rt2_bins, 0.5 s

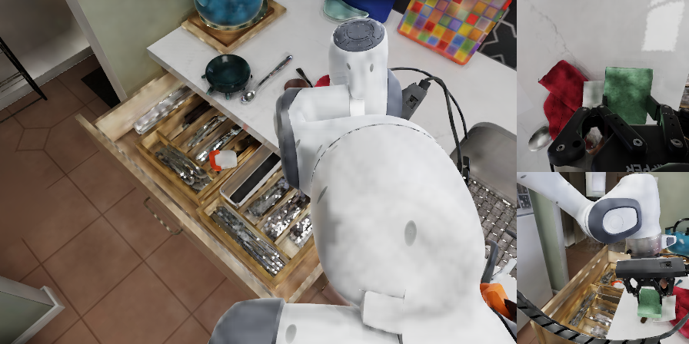R 455 -423 301, 4 -28 -96, -32 91 -27, 60. Camera 167 -13 952, 43 -24 -87, -51 -86 -2

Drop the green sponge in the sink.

0 128 128 127 127 130 128 198
